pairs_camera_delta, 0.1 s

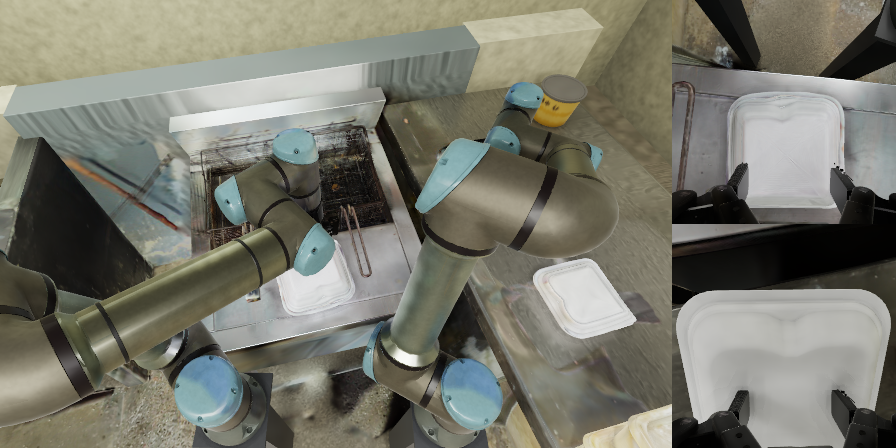R 427 -112 1114, 1 56 83, -7 -83 56, 68. L -60 55 909, 3 62 78, -96 25 -15, 69. Camera 982, -1 -57 -82

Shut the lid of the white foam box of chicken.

R: position x=-4 y=+5 z=+6 rotation rx=-0.3 ry=-0.1 rz=+0.1 grip=+1 | L: position x=+0 y=+0 z=+0
